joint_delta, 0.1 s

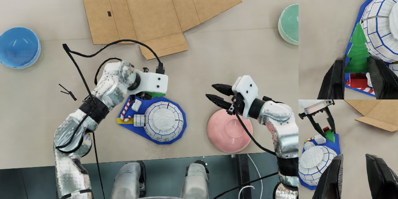R joints -20 -63 -4 -8 54 41 49, 308 -163 134, 51 76 -41, 77 -61 -18, 28. L joints -85 30 -69 35 -20 25 -71, 333 -3 58, -7 -46 -89, -98 18 -1, 27. Camera 140 12 826, 22 -1 -98, -5 -100 0

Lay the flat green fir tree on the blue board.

R500500500500500500500501 L498500502518499499499473
